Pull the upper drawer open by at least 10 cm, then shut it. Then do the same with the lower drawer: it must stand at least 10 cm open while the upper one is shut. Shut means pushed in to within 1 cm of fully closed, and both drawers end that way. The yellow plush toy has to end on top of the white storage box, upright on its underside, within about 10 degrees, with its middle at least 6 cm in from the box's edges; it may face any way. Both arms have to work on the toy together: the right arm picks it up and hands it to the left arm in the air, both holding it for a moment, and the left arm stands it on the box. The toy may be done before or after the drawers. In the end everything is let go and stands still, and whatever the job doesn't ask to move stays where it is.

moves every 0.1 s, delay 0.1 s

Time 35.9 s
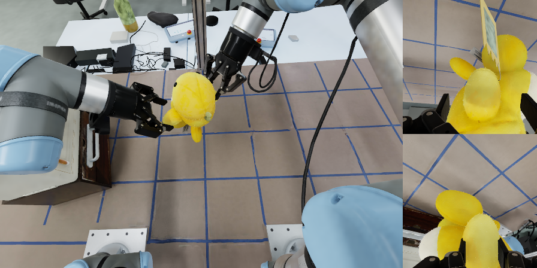C565 R501603333454576455569500428039 L473603315562576518473499596074

L505506500500500499460
L503503500500500500460
L502502500500500500460
L501501500500500500460
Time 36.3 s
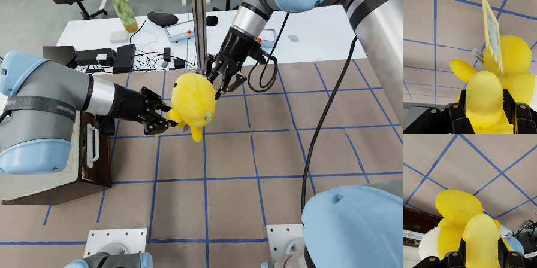C565 R501603333454576455569500428039 L474605315563576518473499596044

L501501500500500500460
L501501500500500500460
L500500500500500500460
L500500500500500500460
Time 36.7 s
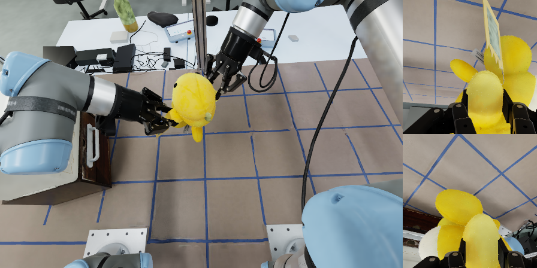C565 R501603333454577455569500428039 L474605315563576518473499596042

hold
hold
R499500500500500500540
R499500500500500500540
R499500500500500500540
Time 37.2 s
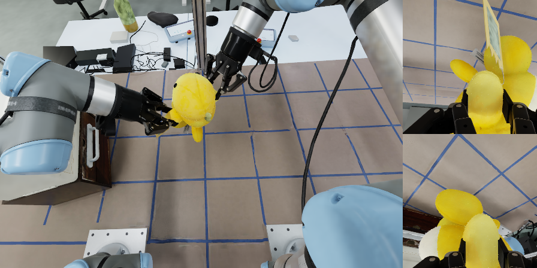C565 R501603333454577455569500428039 L474605315563576518473499596042

R499500500500500500540
R501497502500500500540 L496496500
R504493504500500500526 L492492499500499500490
R510483510500500500511 L481481497500497500490
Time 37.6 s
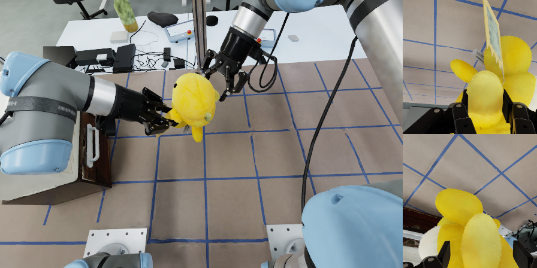C565 R501603333454576455569500428079 L474605315563576518473500596042

R516475515500500500508 L470470496500495500490
R522466521 L455456494500493500490
R526460524 L443445492500491500490
R525461524 L434436490500490500490
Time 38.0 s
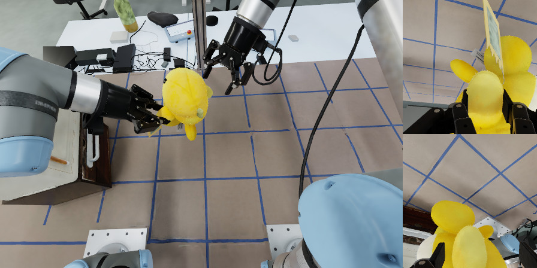C565 R504598336454576455569500428087 L467599314562576520469500595042

R524463522 L428430489500489500490
R519471517 L426427487499489500490
R515478513 L424426487499488500490
R510486508 L423426486499488501490
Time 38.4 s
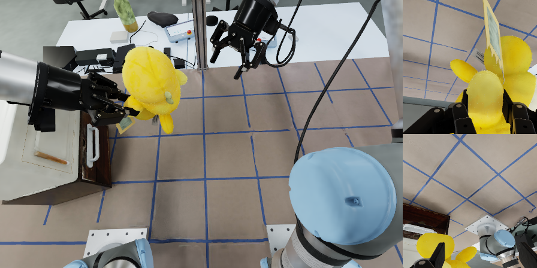C565 R509588341454576455569500428087 L448581311560576526460500592042

R506492505 L422427486500488501490
R504496503 L418432485500488501490
R502499502 L415437485500488501490
R502500501 L410446484499487501490
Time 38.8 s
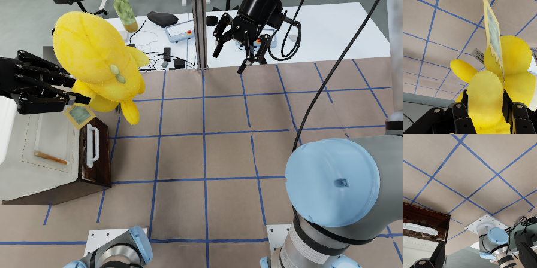C565 R511586342454576455569500428087 L429564308556577531451500587042

L406453484499486500490
L402463483499485500490
L399472483499484500490
L397482482499484501490
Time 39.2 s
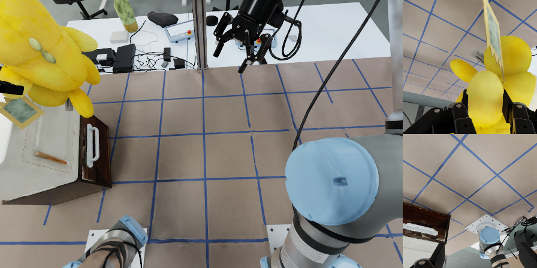C565 R511586343454576455569500428087 L406553305552577537441501581042

L395490482499484501490
L394496482499484501490
L394500482499484501490
L395503482499484501490
